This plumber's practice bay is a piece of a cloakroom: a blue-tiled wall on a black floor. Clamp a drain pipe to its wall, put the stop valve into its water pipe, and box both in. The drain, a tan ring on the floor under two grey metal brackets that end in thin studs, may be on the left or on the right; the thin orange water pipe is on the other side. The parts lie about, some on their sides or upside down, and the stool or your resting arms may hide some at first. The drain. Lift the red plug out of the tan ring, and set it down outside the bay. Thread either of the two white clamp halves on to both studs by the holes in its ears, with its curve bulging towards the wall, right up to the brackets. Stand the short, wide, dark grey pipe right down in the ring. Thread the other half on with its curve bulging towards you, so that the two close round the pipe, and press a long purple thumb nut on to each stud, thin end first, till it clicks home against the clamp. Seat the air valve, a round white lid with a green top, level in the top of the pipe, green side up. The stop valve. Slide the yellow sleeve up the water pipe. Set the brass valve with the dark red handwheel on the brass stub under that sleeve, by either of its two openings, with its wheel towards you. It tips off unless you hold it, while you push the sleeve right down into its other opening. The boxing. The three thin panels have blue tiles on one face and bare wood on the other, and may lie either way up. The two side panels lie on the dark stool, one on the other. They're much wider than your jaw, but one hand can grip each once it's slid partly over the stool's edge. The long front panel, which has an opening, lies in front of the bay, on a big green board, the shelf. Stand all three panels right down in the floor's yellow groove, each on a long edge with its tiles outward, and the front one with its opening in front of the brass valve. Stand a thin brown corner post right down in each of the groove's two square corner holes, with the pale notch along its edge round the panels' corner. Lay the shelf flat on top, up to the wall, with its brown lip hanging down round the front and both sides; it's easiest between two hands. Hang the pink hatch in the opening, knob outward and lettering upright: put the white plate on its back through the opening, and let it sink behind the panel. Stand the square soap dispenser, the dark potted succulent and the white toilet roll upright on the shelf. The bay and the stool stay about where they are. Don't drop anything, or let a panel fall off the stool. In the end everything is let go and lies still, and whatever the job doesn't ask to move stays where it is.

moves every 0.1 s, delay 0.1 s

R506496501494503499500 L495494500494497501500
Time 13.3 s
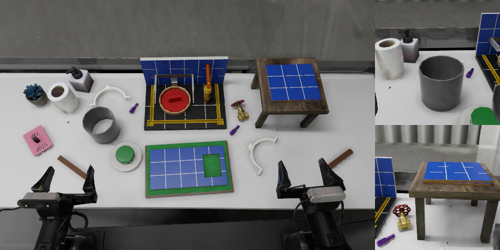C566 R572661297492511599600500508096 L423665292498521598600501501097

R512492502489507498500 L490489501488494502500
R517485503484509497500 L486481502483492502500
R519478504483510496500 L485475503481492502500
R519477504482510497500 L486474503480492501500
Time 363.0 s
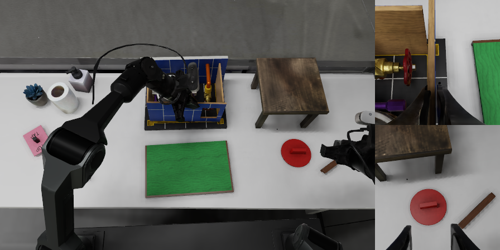C566 R590642301510579561599499486029 L505677345561580503502502400006

L498509502498499497495
L498510502498499497495
L498511501
L498512500
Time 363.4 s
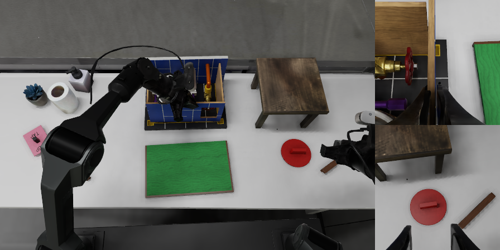C566 R590642301510579561599499486029 L504678346563577502503500400006

L499510500
L500507499
L500505499
L500503499
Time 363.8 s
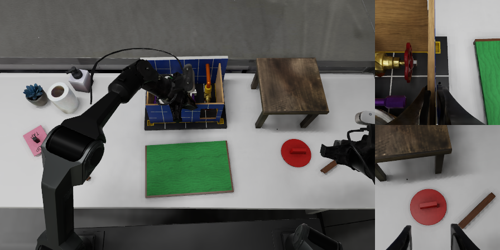C566 R590642301510579561599499486029 L503680346564577502503499400006

L500503499
L500503499
L501503499
L501502499
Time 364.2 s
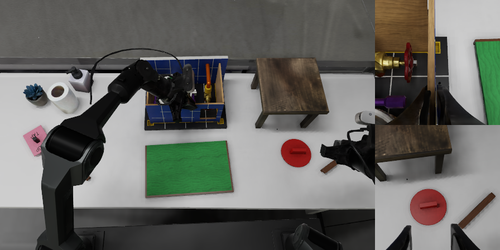C566 R590642301510579561599499486029 L503680346564577502503499400006

L500502499
L500502500
L500502500
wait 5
L499501500499500500522
L499501500499500500522
L500501499499500500515
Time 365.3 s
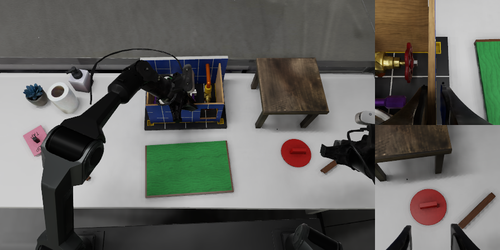C566 R590642301510579561599499486029 L503681346564577502503499400018

hold
L500498499
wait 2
L493491499
L486483500
L473471498501500502500
L462463494501501503500
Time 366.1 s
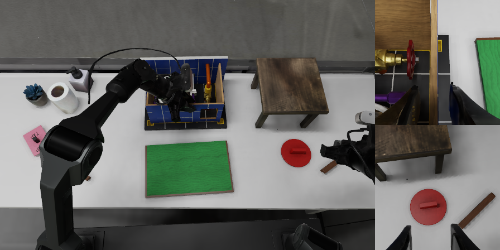C566 R590642301510579561599499486029 L501679346564577502504500400026

L457472486502502509500
L457486480503503514500
L464498479503503514500
L465503478503504515500
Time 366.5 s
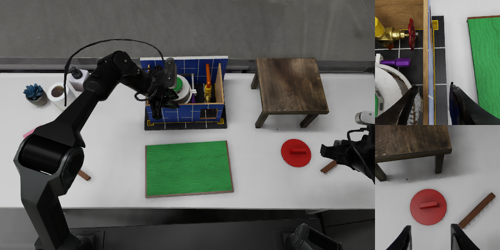C566 R590642301510579561599499486029 L488670343557582505501505400026

L463504477503504517500
L466503480504504516500
L464503480504504516516
L461505480504503517516
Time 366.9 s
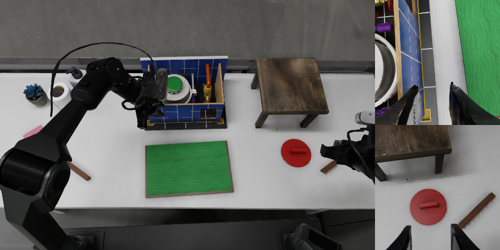C566 R590642301510579561599499486029 L477669336543590507495510401030

L462506481504503517508
L460508482504503517500
L459510481503503518500
L459512482503503518500
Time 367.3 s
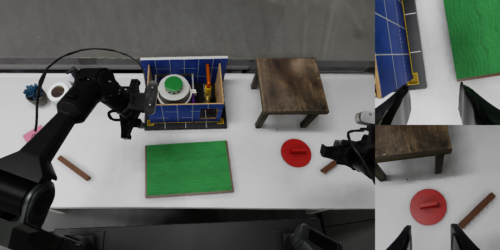C566 R590642301510579561599499486029 L466668328528595510489513401042

L459518483503504518500
L460523483502505517500
L460526484502505517500
L470521491502504514500
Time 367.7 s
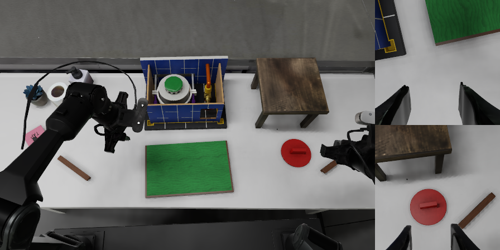C566 R590642301510579561599499486029 L455671320514598511483513402042

L471522491502505514500
L468525488501507515500
L463529483501508517500
L471523489500507514500
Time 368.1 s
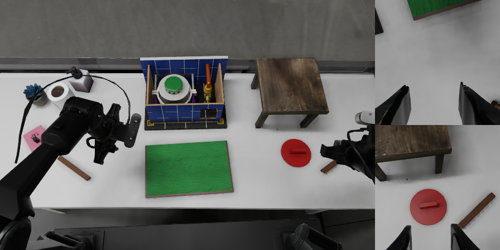C566 R590642301510579561599499486029 L448675315504599513478513403042

L471522488500509514500
L469523485500510514500
L464527480500512516500
L471522487500510514500
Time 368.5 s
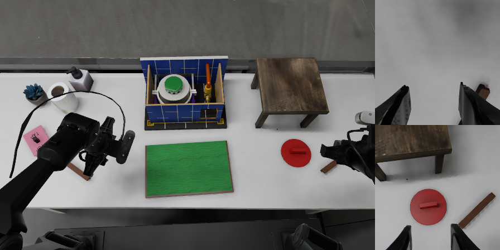C566 R590642301510579561599499486029 L440680308495599513471511405042

L471522487499511514500
L469523483499512515500
L466525479498514516500
L472521485498512514500
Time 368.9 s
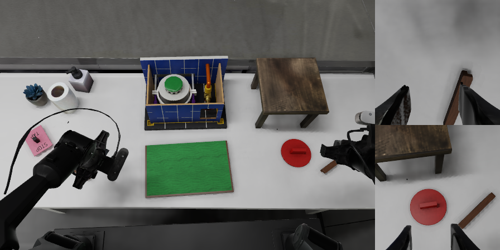C566 R590642301510579561599499486029 L432686301487598515462509408042

L476518488497512512500
L479516489497511511500
L479516488496511511500
L480515490496510511500
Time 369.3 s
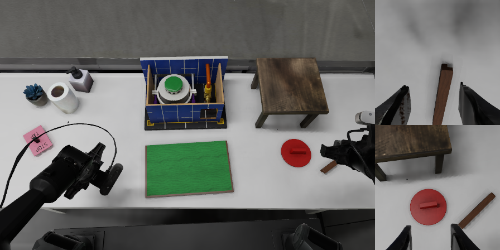C566 R590642301510579561599499486029 L426690295481597517453506412042

L482514492496509510500
L484512494497508509500
L485511494497508509500
L485511494496507509500
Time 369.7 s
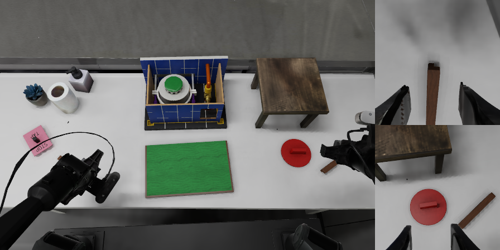C566 R590642301510579561599499486029 L424692292478596518449504414042

L485511494496507509500
L485511494496507509500
L487510496496507508500
L489509498496506508500
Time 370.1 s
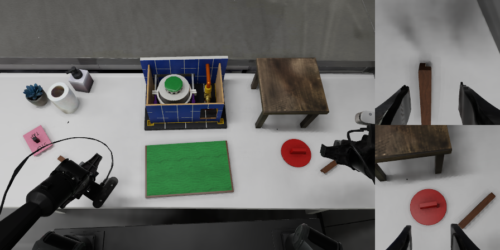C566 R590642301510579561599499486029 L422693290477595519446503416042

L490508500496505507500
L490507500496505507500
L491507499495504507500
L490507499495504507500
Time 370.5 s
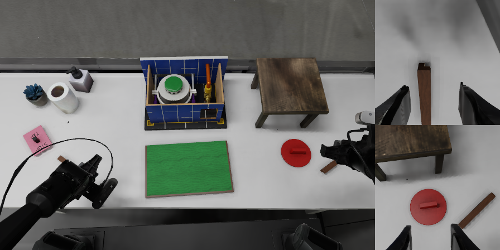C566 R590642301510579561599499486029 L422693290476595519446503416042

L492507499496504506500
L494505500497503504500
L497503500499502502500
L498501499
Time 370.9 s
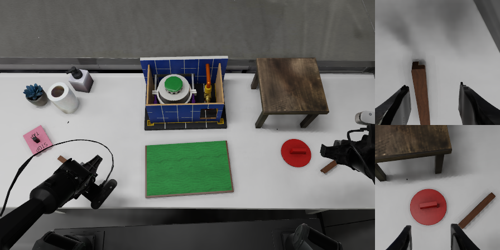C566 R590642301510579561599499486029 L420695290473595517442498418042

hold
hold
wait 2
L496508508501498501500
L494514515502496501500
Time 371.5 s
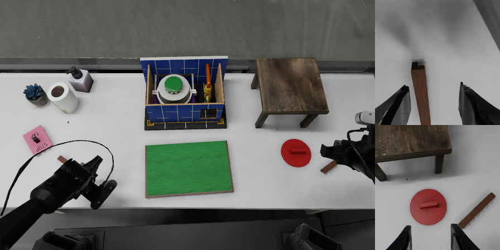C566 R590642301510579561599499486029 L420695290472595517442498419042

L493517518503495500500
L496512516504495499500
L496511511503496499500
L496511508502497499500
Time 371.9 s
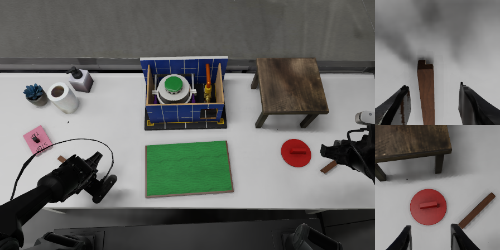C566 R590642301510579561599499486029 L417700295471594518444498417042

L496510507502498499500
L497509505
L498507504
L498506503
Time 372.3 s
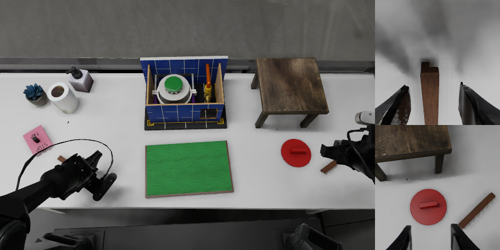C566 R590642301510579561599499486029 L416704297471594518444499417042

L498506502
L497507502501497500500
L498506502501497500500
L499503501
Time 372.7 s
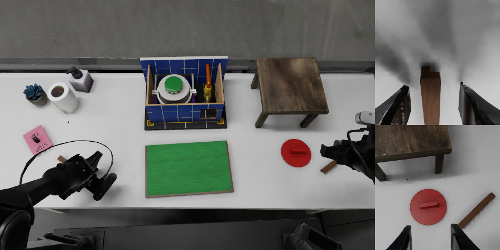C566 R590642301510579561599499486029 L415706297470594518444499417042

hold
hold
hold
L499499500501498499460
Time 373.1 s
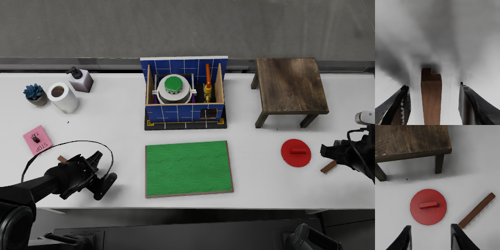C566 R590642301510579561599499486029 L415707297470594519445499417042

L499499500501498499460
L500499500501499499474
L500499501501499499486
L500499500501499500486
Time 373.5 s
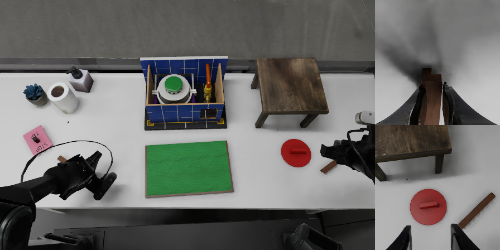C566 R590642301510579561599499486029 L415707297470594518446499416015

L500499500500500500486
hold
hold
hold
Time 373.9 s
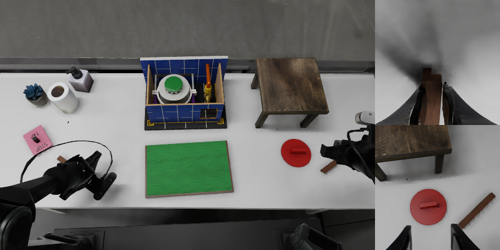C566 R590642301510579561599499486029 L415707297470594519446500416015

hold
L501489501
L501478500
L497471503502496497490
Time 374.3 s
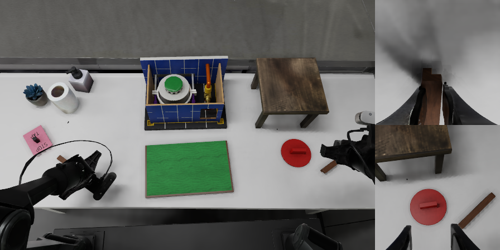C566 R590642301510579561599499486029 L415706297471594519446500416015

L494469505504493493490
L503479508506492489490
L515488511507493487490
L523495513509494486490
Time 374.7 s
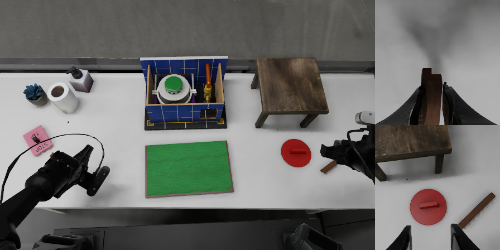C566 R590642301510579561599499486029 L415697298476595522452508413015

L526496517510493486490
L526496519511494487490
L525497518510494487490
L522496516509495488490
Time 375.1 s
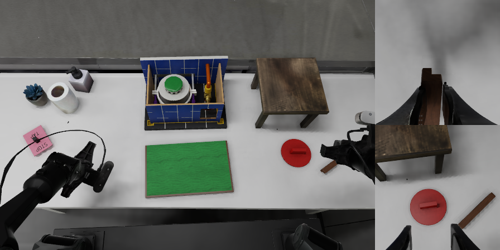C566 R590642301510579561599499486029 L421696301487595527460520410015

L520496515509495489490
L519495514508496491490
L519495515508496491490
L517495515508496491490
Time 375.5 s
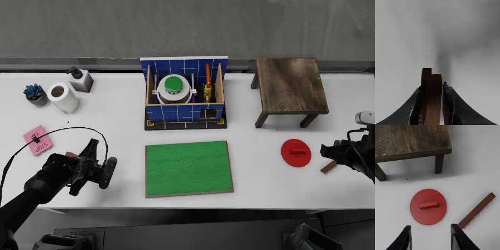C566 R590642301510579561599499486029 L426696303494595531467528410015

L516494515508496492490
L515494514508496492490
L514494514508496492490
L514493515508496492490
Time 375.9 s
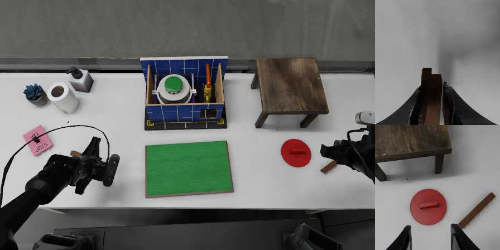C566 R590642301510579561599499486029 L429696304498594534472532410015

L514493515508496493490
L513492515509496493490
L513492516509496492490
L513491516509495492490
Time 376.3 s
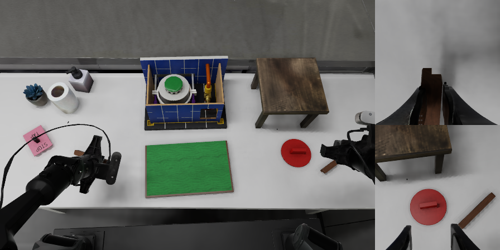C566 R590642301510579561599499486029 L431695306501593538477537410015

L513491516509495492490
L512490516509495493490
L512490517509495492490
L512489517509495492490
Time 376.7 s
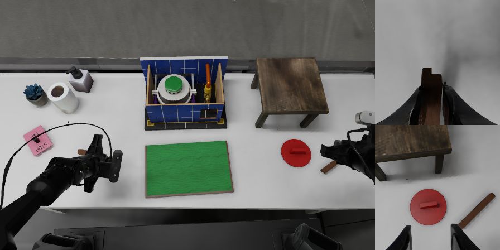C566 R590642301510579561599499486029 L434694307505591541483542411015

L512489517509495492490
L511489517509495493490
L510489517509495493490
L510488518510495493490
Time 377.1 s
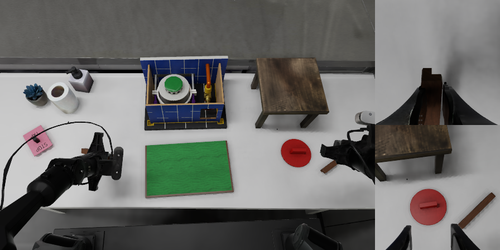C566 R590642301510579561599499486029 L437693309509589544489545411015

L509488518510494493490
L508487518510494494490
L508487518510494494490
L506487518510493494490
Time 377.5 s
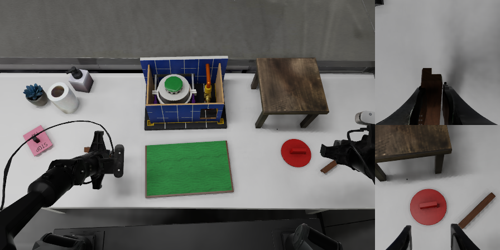C566 R590642301510579561599499486029 L439692310511587548495549413015

L503486519510493495490
L503485520511491494490
L503483521512491494490
L505483522512492493490
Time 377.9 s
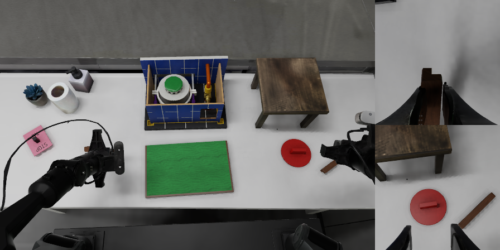C566 R590642301510579561599499486029 L439691312510585551503551414015

L508482521512493492490
L508484519511495494490
L506486516510497495490
L505487515509498497490
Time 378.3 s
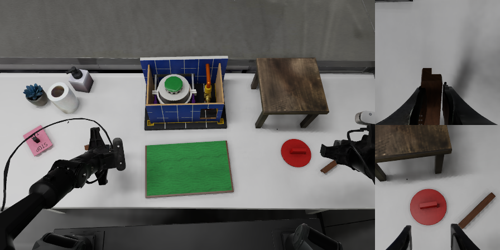C566 R590642301510579561599499486029 L439690314510583555510554417015

L505487514509499497490
L506487514508499497490
L506487514508499497490
L505489513507499497490
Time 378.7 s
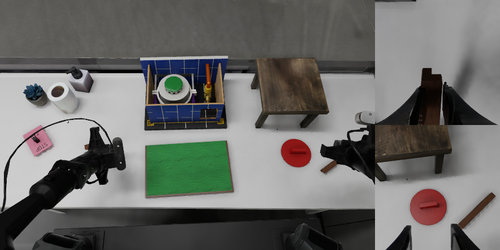C566 R590642301510579561599499486029 L439690315510582556511555418015

L504490511506499498490
L503493508504500499490
L501495505
L501498502
